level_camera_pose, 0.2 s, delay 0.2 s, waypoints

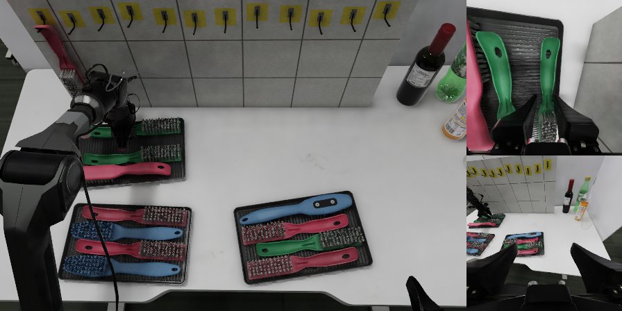R 285 595 99, -13 48 87, 99 10 10, 99. L -282 819 498, -11 98 19, -8 -20 98, 30. Camera 853, -3 89 46, 100 3 0
R571649275487548587599510510099 L430705375489598519492480598030

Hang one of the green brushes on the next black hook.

L429705375489597520492479598029
